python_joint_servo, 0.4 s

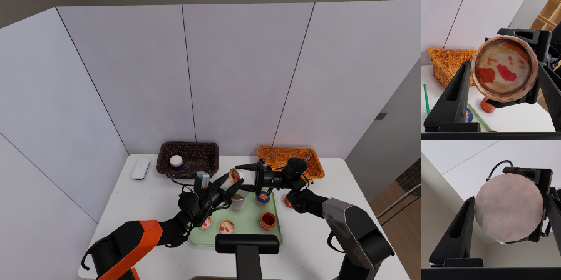R joints 27 105 -63 -49 61 120, 317 -6 281, 3 100 4, -45 5 -89, 68. L joints -49 96 -41 -67 2 -27, 310 3 286, 68 -71 15, -68 -55 49, 64. Camera -76 57 858, 70 4 -71, 4 -100 -2
right.servo_j([0.465, 1.834, -1.104, -0.860, 1.071, 2.096])
right.gripper.move(0.068)
left.servo_j([-0.864, 1.675, -0.724, -1.170, 0.037, -0.471])
left.gripper.move(0.064)

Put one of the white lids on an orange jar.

right.servo_j([0.465, 1.834, -1.106, -0.863, 1.066, 2.096])
right.gripper.move(0.047)
left.gripper.move(0.053)
